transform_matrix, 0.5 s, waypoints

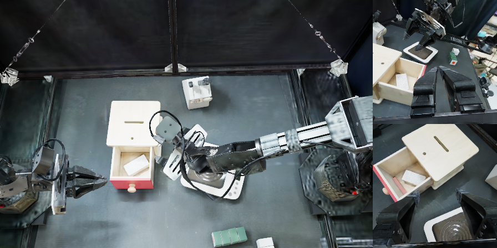R 80 28 142, 46 54 -70, 79 -61 6, 66. L -25 184 197, 9 -98 -19, -94 -15 32, 0. Camera -265 -12 972, 45 -2 -89, -4 -100 0
right matrix: 0.399 0.790 0.465 0.080 0.583 -0.610 0.537 0.028 0.708 0.057 -0.704 0.142; gripper: 0.066
left matrix: 0.341 -0.936 0.092 -0.025 -0.144 -0.149 -0.978 0.184 0.929 0.320 -0.185 0.197; gripper: 0.000

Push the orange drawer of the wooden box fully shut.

right matrix: 0.613 0.295 0.733 0.194 0.200 -0.956 0.216 -0.053 0.764 0.014 -0.645 0.095; gripper: 0.032
left matrix: 0.411 -0.741 0.532 -0.047 -0.281 -0.658 -0.699 0.190 0.868 0.138 -0.478 0.106
